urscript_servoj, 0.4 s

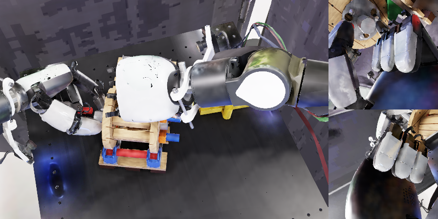R joints -9 -76 66 -160 20 59, 484 -5 131, 1 0 -100, -38 -93 0, 11, tips 33 88 69, 33 51 73, 25 75 6, 39 75 -6, 52 74 -22. L joints 31 -86 124 84 -48 -79, 519 92 89, -46 -86 -23, 85 -35 -40, 37, tips 22 -100 70, 22 -36 72, 23 -72 9, 39 -70 -3, 56 -67 -12. Camera 171 74 698, 47 -14 -87, -29 -96 0
servoj([-0.1549, -1.3232, 1.1501, -2.7876, 0.3560, 1.0265]) # right
rq_move(225) # right
set_thumb([0.033, 0.088, 0.069]) # right
set_index([0.033, 0.051, 0.073]) # right
set_middle([0.025, 0.075, 0.006]) # right
set_ring([0.039, 0.075, -0.006]) # right
set_little([0.052, 0.074, -0.022]) # right
servoj([0.5423, -1.5019, 2.1650, 1.4671, -0.8325, -1.3718]) # left
rq_move(155) # left
set_thumb([0.022, -0.100, 0.070]) # left
set_index([0.022, -0.036, 0.072]) # left
set_middle([0.023, -0.072, 0.009]) # left
set_ring([0.039, -0.070, -0.003]) # left
set_little([0.056, -0.067, -0.012]) # left

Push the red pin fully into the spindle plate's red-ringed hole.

servoj([-0.1550, -1.3261, 1.1488, -2.7860, 0.3587, 1.0309]) # right
rq_move(255) # right
set_index([0.033, 0.051, 0.074]) # right
servoj([0.5363, -1.5329, 2.2731, 1.4777, -0.9012, -1.3811]) # left
rq_move(136) # left
set_index([0.022, -0.037, 0.072]) # left
